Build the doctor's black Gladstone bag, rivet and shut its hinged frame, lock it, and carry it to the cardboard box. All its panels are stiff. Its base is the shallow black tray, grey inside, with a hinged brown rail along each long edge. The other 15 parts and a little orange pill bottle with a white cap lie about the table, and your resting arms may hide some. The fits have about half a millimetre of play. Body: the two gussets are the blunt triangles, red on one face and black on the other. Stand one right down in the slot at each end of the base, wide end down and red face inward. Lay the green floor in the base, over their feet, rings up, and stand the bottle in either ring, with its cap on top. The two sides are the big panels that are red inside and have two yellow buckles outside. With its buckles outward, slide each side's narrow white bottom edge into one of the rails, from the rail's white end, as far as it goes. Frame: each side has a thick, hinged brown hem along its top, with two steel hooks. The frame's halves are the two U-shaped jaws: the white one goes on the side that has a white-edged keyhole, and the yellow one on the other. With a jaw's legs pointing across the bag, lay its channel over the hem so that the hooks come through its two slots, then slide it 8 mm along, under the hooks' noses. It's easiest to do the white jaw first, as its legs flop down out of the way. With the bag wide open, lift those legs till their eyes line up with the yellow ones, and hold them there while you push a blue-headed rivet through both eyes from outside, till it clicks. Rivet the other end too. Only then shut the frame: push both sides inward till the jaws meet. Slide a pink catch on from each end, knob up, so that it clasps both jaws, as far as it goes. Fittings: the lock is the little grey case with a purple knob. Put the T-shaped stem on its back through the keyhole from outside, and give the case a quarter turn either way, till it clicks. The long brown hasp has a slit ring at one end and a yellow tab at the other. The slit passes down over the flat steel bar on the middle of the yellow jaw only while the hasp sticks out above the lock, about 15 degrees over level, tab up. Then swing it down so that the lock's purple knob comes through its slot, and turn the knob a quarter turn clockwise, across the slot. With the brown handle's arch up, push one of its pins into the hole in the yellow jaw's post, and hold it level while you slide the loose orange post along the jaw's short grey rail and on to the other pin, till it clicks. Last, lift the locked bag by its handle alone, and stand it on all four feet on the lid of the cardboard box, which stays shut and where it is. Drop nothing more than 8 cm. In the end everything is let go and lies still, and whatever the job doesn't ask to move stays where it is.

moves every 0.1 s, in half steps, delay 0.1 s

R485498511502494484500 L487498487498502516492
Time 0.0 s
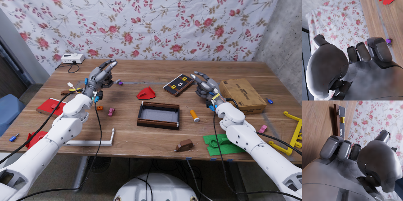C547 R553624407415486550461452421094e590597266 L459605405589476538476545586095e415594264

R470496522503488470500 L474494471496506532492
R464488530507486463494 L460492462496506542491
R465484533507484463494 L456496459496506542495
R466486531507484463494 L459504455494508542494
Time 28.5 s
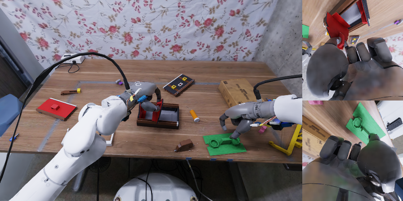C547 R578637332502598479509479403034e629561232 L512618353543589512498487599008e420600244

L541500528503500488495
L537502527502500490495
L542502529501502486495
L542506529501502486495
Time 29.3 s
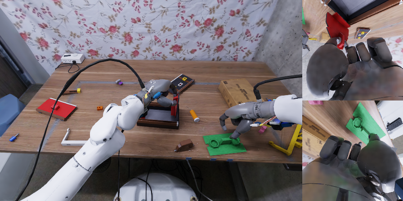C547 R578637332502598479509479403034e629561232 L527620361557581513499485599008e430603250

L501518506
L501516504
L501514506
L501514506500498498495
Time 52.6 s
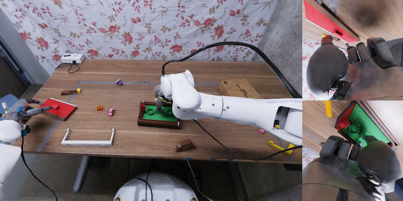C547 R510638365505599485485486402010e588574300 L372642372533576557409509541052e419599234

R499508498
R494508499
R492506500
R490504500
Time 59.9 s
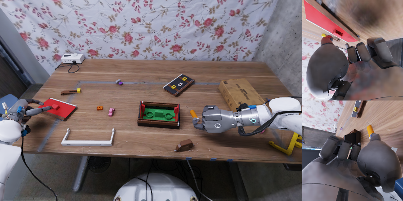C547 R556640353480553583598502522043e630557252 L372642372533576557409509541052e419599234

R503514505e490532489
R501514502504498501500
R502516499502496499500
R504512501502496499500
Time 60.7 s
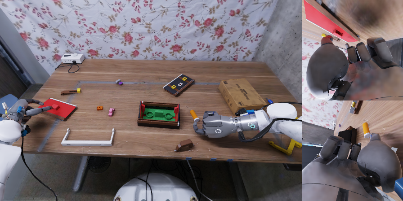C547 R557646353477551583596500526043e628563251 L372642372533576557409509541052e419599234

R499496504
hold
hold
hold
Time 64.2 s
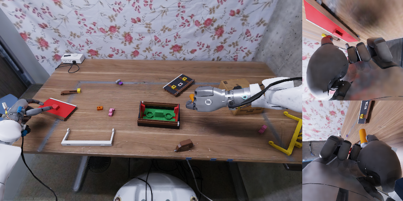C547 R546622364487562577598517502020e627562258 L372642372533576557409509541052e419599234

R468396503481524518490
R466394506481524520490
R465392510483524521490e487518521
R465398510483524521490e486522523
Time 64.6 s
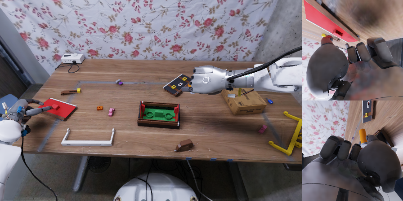C547 R540602364492574567593530478020e627561260 L372642372533576557409509541052e419599234

R463402510482524522490
R463416508483526521490
R463424508483526521490
R461440501481524520490
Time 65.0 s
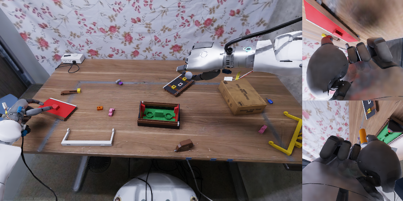C547 R534588365493581558583537458020e625564264 L372642372533576557409509541052e419599234

R461450501481524520490
R459462500480524522490
R457472500480524522490
R457488498478524522490
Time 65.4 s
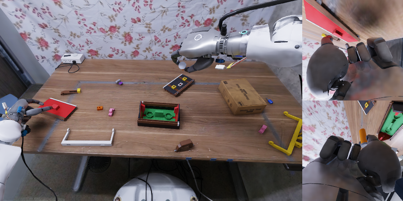C547 R527579366490589545565540435020e621569268 L372642372533576557409509541052e419599234

R456496496478522522490
R456510496480522522490
R455518498480524524490
R458536494478524523490
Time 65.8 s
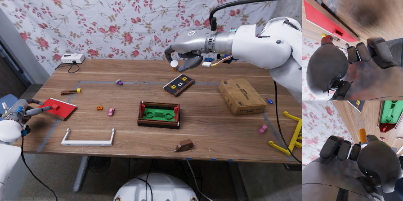C547 R520580366485592536548539421020e615576269 L372642372533576557409509541052e419599234

R456546494476524523490
R457558492476524523490
R455562491476522523490
R457570492476522521490
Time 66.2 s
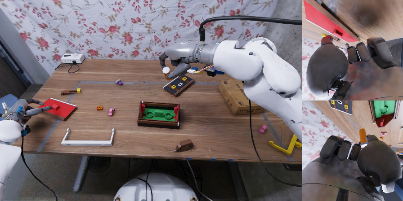C547 R512591366475594524525530408020e605587268 L372642372533576557409509541052e419599234

R460572495476524521490
R471548493484514515490
R471548493484514515490
R471554501484520517490
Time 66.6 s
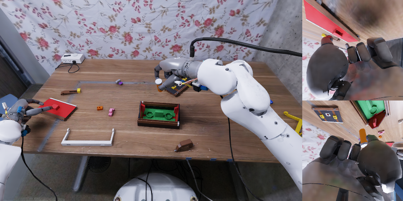C547 R507602367467593517509521403020e596595264 L372642372533576557409509541052e419599234

R472548495485514513490
R471550493484514515490
R473556502483520519490
R474550496484516515490
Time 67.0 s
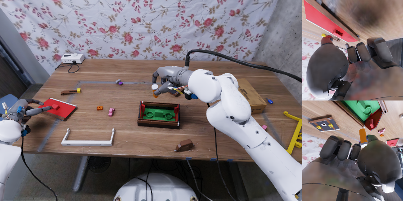C547 R503611367460591512497512401020e589599262 L372642372533576557409509541052e419599234

R477554494487512511490
R480556499489512510490
R484558496490510508490
R489548495495504505490
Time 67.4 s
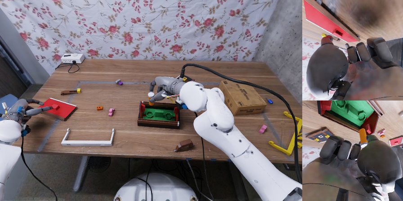C547 R499623366454588508486502401020e582602257 L372642372533576557409509541052e419599234

R496540499e502502492
R499540498e505500495
R500526498
R500520498
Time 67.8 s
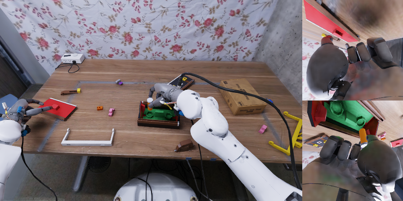C547 R498630366453588508485501401020e581603255 L372642372533576557409509541052e419599234

R498518500
R500520500
R500518500
R498516500
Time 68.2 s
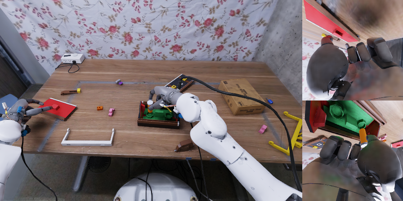C547 R498633366453588508485501401020e581603255 L372642372533576557409509541052e419599234

R498514500
R499514498
R499508498
R498504500
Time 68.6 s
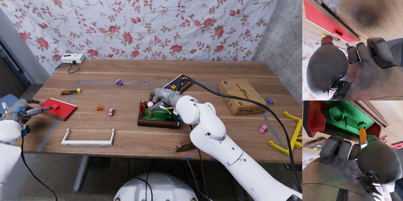C547 R498635366453588508485501401020e581603254 L372642372533576557409509541052e419599234

hold
hold
R498496501
R498496501
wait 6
R498504501
R496508501
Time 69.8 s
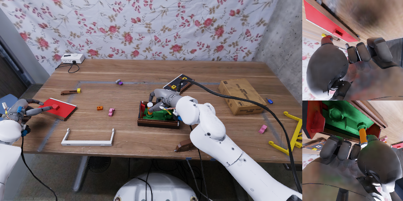C547 R498636366453588508485501401020e581603254 L372642372533576557409509541052e419599234

R498508501
R498504500
hold
hold
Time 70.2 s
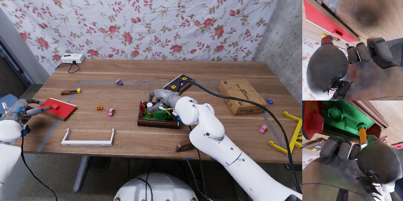C547 R498637367453588508485501401020e581603254 L372642372533576557409509541052e419599234

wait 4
R500508500500502502490
R500514500
R501516496
R501518496
R500518498
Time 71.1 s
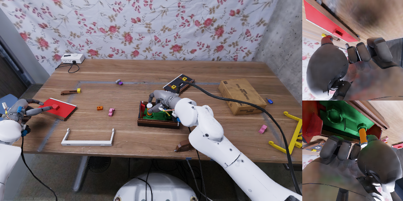C547 R497638367452588508485501401020e581604254 L372642372533576557409509541052e419599234

R502518499
R501516496
R501516496
R501516496
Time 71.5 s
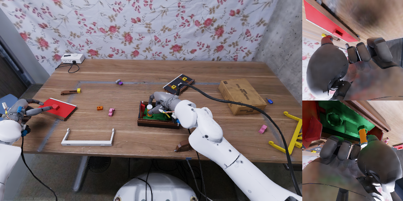C547 R498641367452588508485501401020e580604253 L372642372533576557409509541052e419599234

R500512498
R500508498
R501508496
R501506496
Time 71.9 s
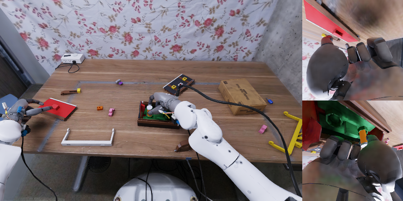C547 R498642367452587509485501401020e580604253 L372642372533576557409509541053e419599234

R501506496
R501506496
R501506496
R501506496
R500500500
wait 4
R500500500500500500524
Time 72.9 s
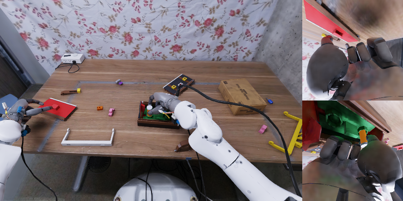C547 R497642367452587508485501401020e580604253 L372642372533576557409509541053e419599234

R500500500500500500524
R500500500500500500518
R500496502
R500494502
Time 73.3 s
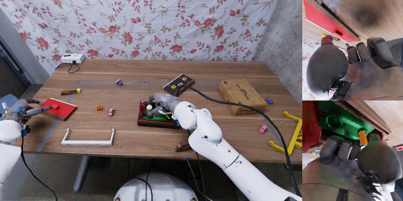C547 R498643367452588507485500401037e580604253 L372642372533576557409509541053e419599234

R500496502
hold
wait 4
R513478499 L507514512
R521462497 L514526520
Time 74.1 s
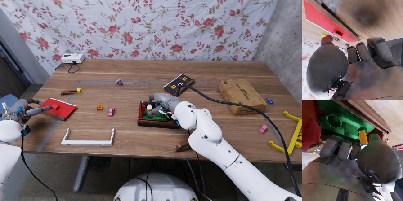C547 R498641366452587507485500401037e581604253 L372643372532576557409508541053e419599235

R521464499 L518524521
R519472498 L513516515
R515476497 L507510512
R516476500 L506510510
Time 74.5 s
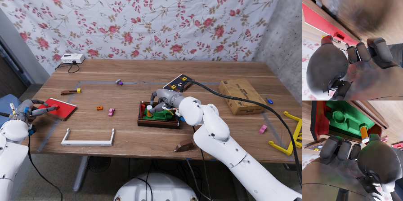C547 R501634366452587508485501401037e583603253 L374647375533576557409509541053e420600238

R513482499 L506508508
R511486498 L504508507
R509490498 L503506505
R506494499 L504508507
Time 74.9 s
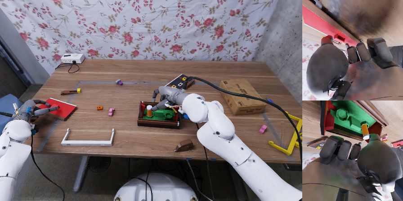C547 R503631366452587508485501401037e585603253 L375648376533576557409509541053e420600239

L506508510
L508510510
L506508508
L503504505501502502460
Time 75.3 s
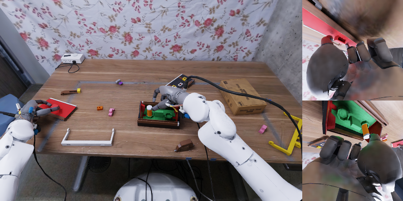C547 R503631366452587508485501401037e585603253 L376650377533576557409509541053e420600240

L501500502501500502460
L500502500500500500470
L500502500498500500474
L500500500500500500474
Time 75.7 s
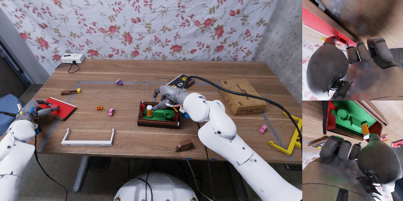C547 R503631366452587508485501401037e585603253 L376650378532576557409508541029e421600241

L500500500500500500474
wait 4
R495494519489504503500 L500470500
R490488541475510508500 L500440500
R490480541484508506500 L500446502
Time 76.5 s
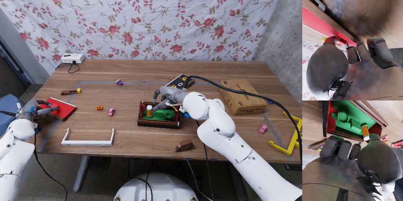C547 R503633368451587501482490402037e582602257 L377646378533576556409509541029e420600240

R487472546486508509500 L510450502505510512490
R487480546475510510500 L527452498506520520490
R486474558471512511500 L537458499506528526490
R484464566473512510500 L539474499506530528490
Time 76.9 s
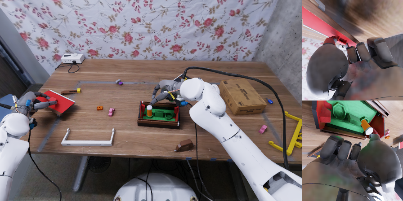C547 R501630375445583489476472407037e575600270 L381636379531577556414497552029e417598236

R484466566473512510500 L538488497505528530490
R485466564472512512500 L536490496505528530490
R485468564472512512500 L536492496506528528490
R485468564473512510500 L535490498508528529490
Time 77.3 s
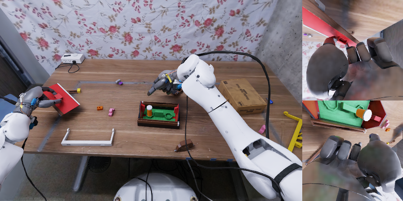C547 R499627385438575477472451418037e568592286 L389633379526580554429478567029e412595233

R485468564471512509500 L535490498508528529490
R485466564471512511500 L535490498506530528490
R491472545484508506500 L533490500505530530490
R494478523e504472526 L533488502507528530490
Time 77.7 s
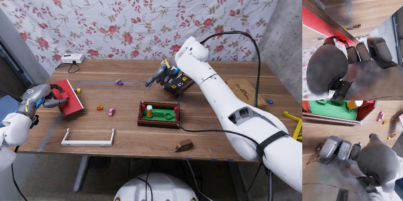C547 R497624395431566469469435430037e562582299 L397630379521582553450462578029e406591233

R495490505e514490510 L535490500508528529490
R503500503 L537490501506530528490
R505498505 L534490502506530528490
R499496504 L536486505508528529490
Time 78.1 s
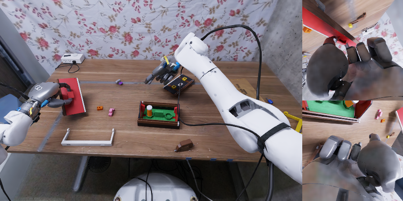C547 R497623395431565469469435431037e562579301 L405629378516583553475451584029e400586235

R498496501 L537486507509528529490
L540486505509530529490
L538486505508530529490e469466527
L537486507508528529490
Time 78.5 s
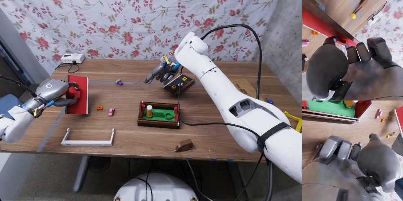C547 R497622396431566469469435430037e563579301 L412628379512583555499445583029e396582238

L539488507509530529490
Re514496503 L542490506509530529490
Re514496503 L539490507508530529490
R505502503 L539490507508530529490
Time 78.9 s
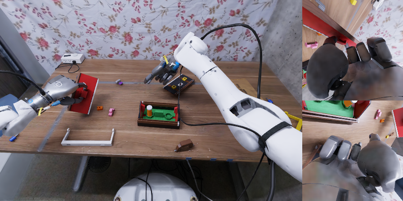C547 R496622395431565469470435430037e563579302 L421628379506582557531444577029e391577245

R503500503 L541488510509530529490
L539488509510528527490
L543488508510530527490
L543490508510530527490
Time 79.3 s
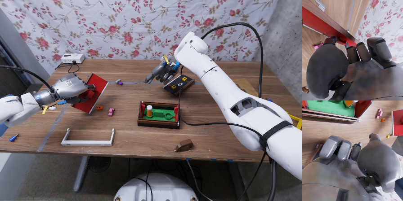C547 R497622396431566469470435430037e564579302 L427628379502580560553448567029e389573250

L543490508510530527490
L543490510510530527490
L543490510509530529490
L543490510510530527490
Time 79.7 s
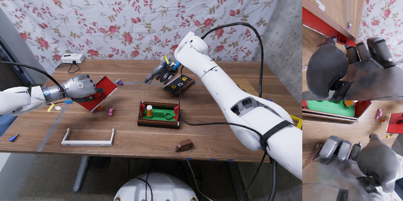C547 R497622396431566469470435430037e564578302 L435629379500577564575458551029e388570257

L543488510510530527490
L543490510510530527490
Re510496502 L545490511510530527490
Re512496503 L545490511510530527490
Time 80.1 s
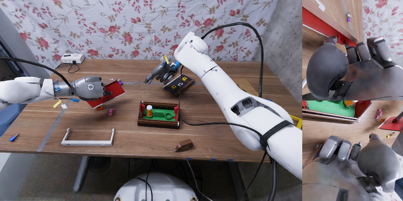C547 R496622396431565469470435430037e564578302 L443630380498573568591472532029e389568264

L547490509510530525490
L551490510510530525490
L553492509508530525490
L553492509509528521490
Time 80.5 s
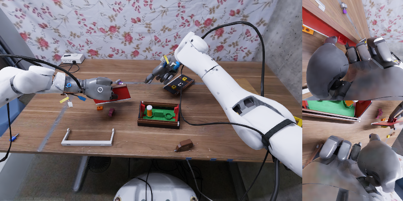C547 R497622396431566469469435430037e565578302 L450631380499570572599490512029e390566271

L543490508509520514490
L534496504504510507490e505490522
L528500503501506504490e504492517
L520502503501504504490
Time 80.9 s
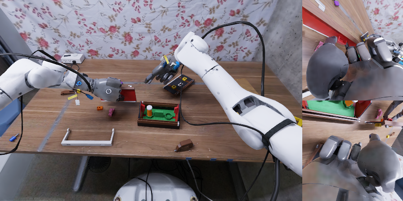C547 R497622396431566469470435430037e565578302 L457632381501567574600499500029e392565277

L515498506
L520500503502504500490
L520502501
L520502501502504500490
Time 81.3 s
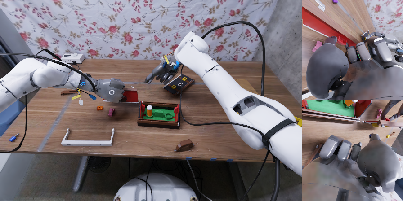C547 R497622396431566469470435430037e565578302 L460633381501567574600501498029e393565278

L516500502
L510496502
L505494503
L503494503
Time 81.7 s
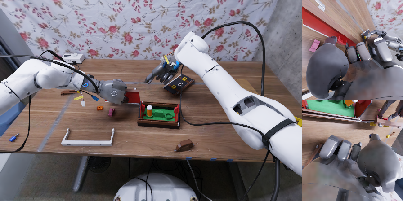C547 R497622396431566469470435430037e565578302 L461634381501567574600501497029e394566279

L503494503
L503494503
L503496503
L501496502
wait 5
L505500497
L510500494498500501490
